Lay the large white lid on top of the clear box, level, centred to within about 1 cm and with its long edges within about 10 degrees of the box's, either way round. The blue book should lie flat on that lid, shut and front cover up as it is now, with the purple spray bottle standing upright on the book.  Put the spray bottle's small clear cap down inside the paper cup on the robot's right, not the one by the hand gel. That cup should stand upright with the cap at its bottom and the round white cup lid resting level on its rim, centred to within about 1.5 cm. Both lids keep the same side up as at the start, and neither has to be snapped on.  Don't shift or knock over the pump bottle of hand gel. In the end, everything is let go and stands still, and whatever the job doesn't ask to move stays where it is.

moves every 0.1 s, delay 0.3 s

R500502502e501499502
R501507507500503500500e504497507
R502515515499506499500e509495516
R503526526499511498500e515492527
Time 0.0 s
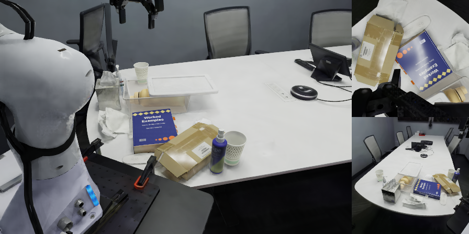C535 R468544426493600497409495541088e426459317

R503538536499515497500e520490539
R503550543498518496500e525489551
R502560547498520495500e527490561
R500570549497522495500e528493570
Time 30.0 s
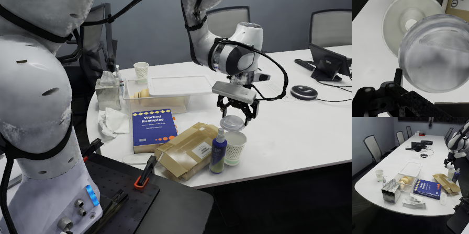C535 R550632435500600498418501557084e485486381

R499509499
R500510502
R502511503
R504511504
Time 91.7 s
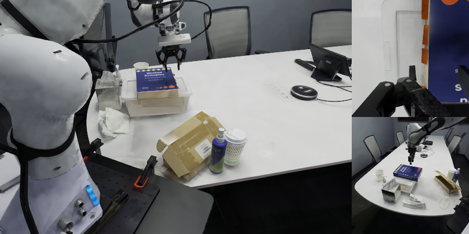C535 R490617522507600500401507485055e464507412

R500500504
R501500504
R501500503
R500500503
R500500502
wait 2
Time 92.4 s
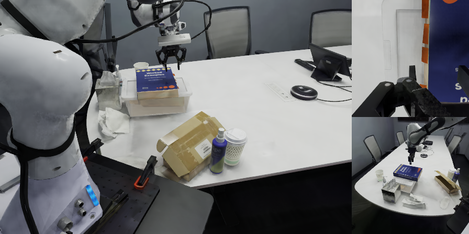C535 R490616522507600500401507485055e464507412

R494501487499496500520
R489502473498492499520
R483503460497489499516
R480502449496487499507
R479499443496486499500
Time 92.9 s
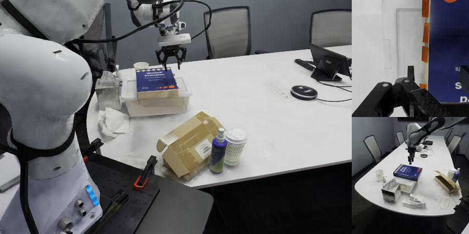C535 R490617522507600501402507483063e464506411

R479497440496485499500
R477496438496485500500
R476496438497484500500
R476496439497484500500
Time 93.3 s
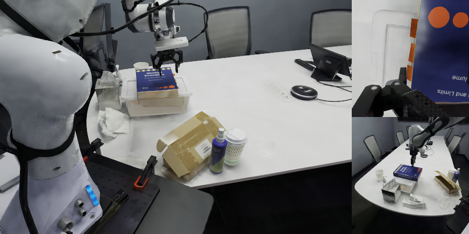C535 R486619512509600499404508472075e464499408

R476496439497484499500
R476496440497485499500
R476496441497485499500
R476495442497485499500
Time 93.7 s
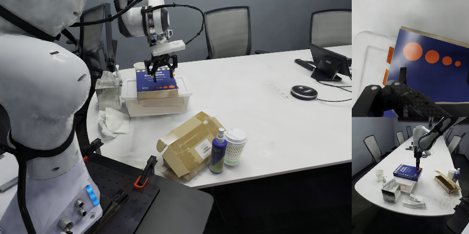C535 R480620498510599497410508458075e463489402

R477495443497485499500
R478495444498485499500
R478494445498484499500
R479494445498484499500
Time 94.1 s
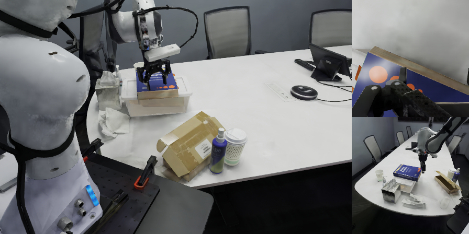C535 R474621483512599495417507445075e460481396

R479494446498485499500
R479494446498485499500
R479494447498485499500
R480494448498485499500
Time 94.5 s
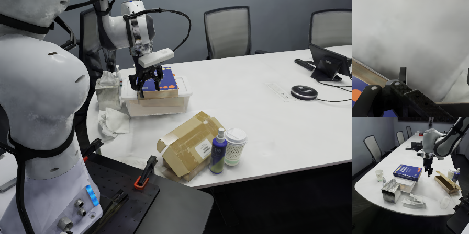C535 R468622469514599493426506433075e458475390

R481493448498485499500
R481493449498484499500
R481493449498484499500
R481493450499484499500
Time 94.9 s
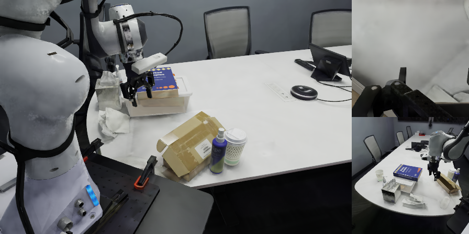C535 R462623455516598492436504423075e454470384

R481494450499485498500
R482494451499485498500
R482500453499485498500
R483506456499486498500
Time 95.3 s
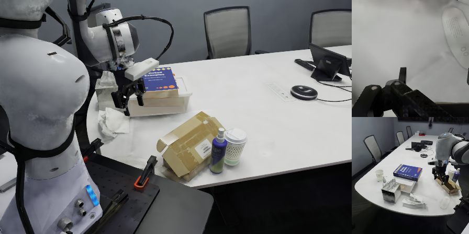C535 R456623441517598491448501414075e451466379

R484511460499488498500
R488523471500492499500
R492531483501495499500
R494537492
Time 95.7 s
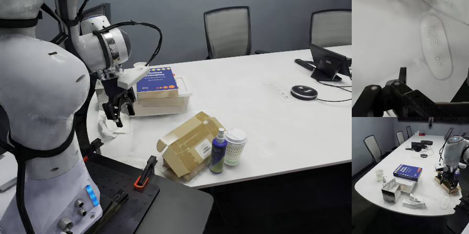C535 R451625427520598491463499407075e449464376

R494535497
R495534504
R497530508
R498527510
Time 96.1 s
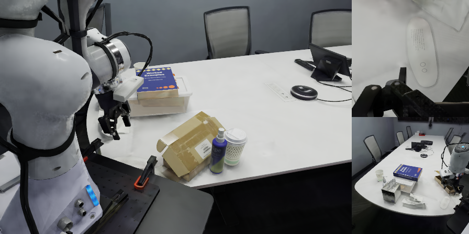C535 R449632419523597493470500405075e450466380

R498523510
R498520510
R498517510
R498516509
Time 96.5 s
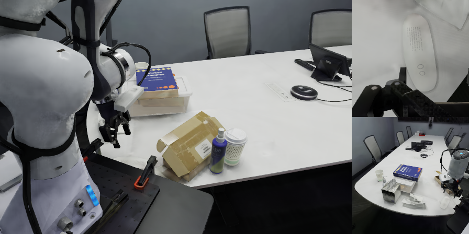C535 R449639418522597492470499405075e452471387

R498515509
R498515508
R498512508
R498509508
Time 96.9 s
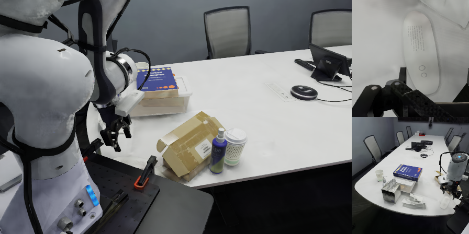C535 R449644418522597492469499405075e454475392

R498506508
R498504508
R498503507
R498502504
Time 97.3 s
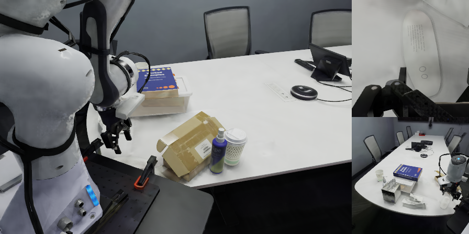C535 R449646418522597492469499405075e454477394

R499501502
hold
hold
hold
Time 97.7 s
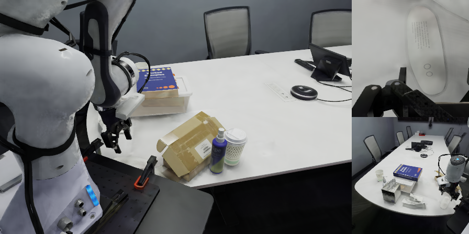C535 R448647420522597493468500405075e454478395

hold
R506513498500494500500
R512525498500489500500
R515534497499487500500
R512535498499489501500
R506534500499493501500
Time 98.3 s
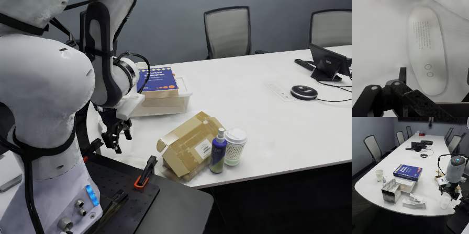C535 R449648420522597494472501404075e455480396

R501530502499496501500
R499525503
R499521504
R500517504
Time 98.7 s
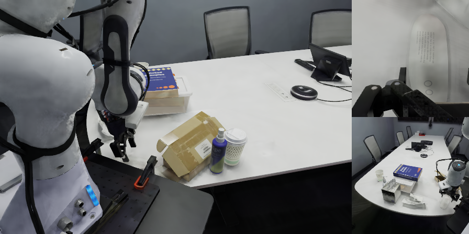C535 R453657418523597496482500402075e457487402

R500514503
R500511503
R500507502
R501504502
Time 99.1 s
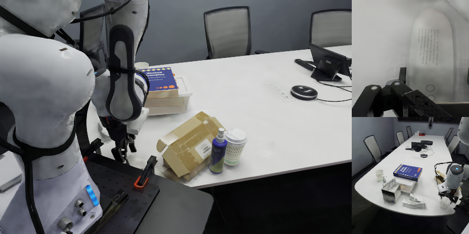C535 R453662419522597495483499401075e459492406

R501504502
R501506503
R501507502
R501507502
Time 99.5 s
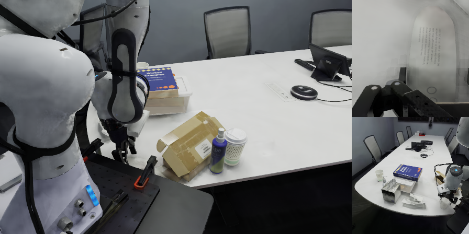C535 R453664419522597495483499401075e459495407

R501506502
R501504502
R501502502
R501501502
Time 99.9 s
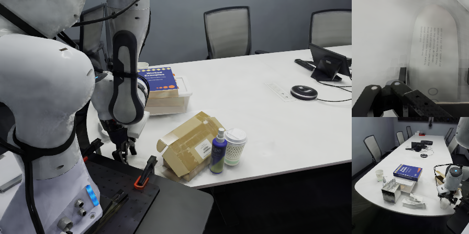C535 R453666419522597495484499401075e460496408

hold
hold
hold
hold
hold
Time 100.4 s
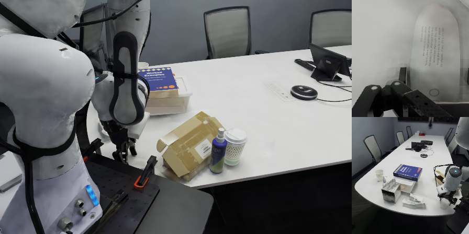C535 R453666419522597496483499401075e460497408

hold
hold
hold
hold
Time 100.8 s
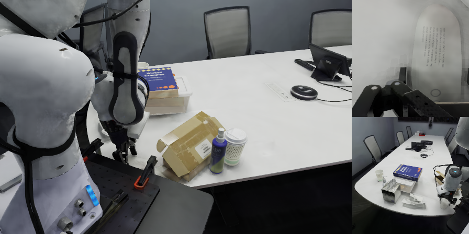C535 R453667419523597496483500401075e460497408

hold
hold
R500500499500499500460
R500500499500499500460
R500500499500499500460
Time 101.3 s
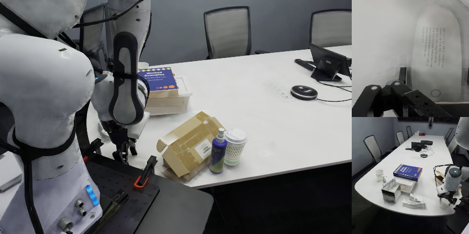C535 R453667419522597496483500401075e460497408

R500500499500500500460
R500499497500500500460
R500500497500500500460
R500500497500500500460
